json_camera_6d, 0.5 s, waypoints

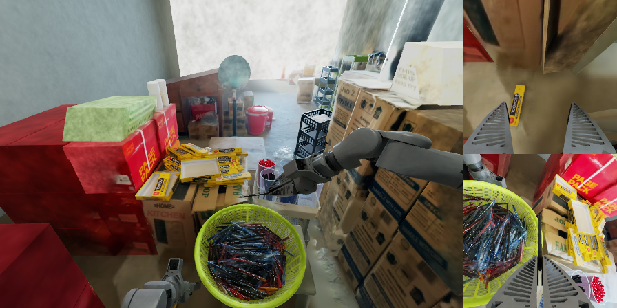R 149 136 677, -52 47 71, -11 -86 49, 7. L -194 539 770, 1 49 87, 100 -1 -1, 119. Base. Camera 670, -1 -86 -51
{"right": {"position": [0.149, 0.136, 0.677], "rotation": [-0.848, -0.173, -0.501, -0.114, -0.864, 0.490], "gripper": 0.007}, "left": {"position": [-0.194, 0.539, 0.770], "rotation": [-0.003, -0.871, 0.491, 1.000, -0.007, -0.006], "gripper": 0.119}, "base": [0.000, 0.000, 0.000]}

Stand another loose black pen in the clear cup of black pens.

{"right": {"position": [0.167, 0.067, 0.704], "rotation": [-0.809, 0.374, -0.454, -0.487, -0.859, 0.161], "gripper": 0.003}, "left": {"position": [-0.194, 0.539, 0.770], "rotation": [-0.003, -0.871, 0.490, 1.000, -0.007, -0.006], "gripper": 0.119}, "base": [0.000, 0.000, 0.000]}
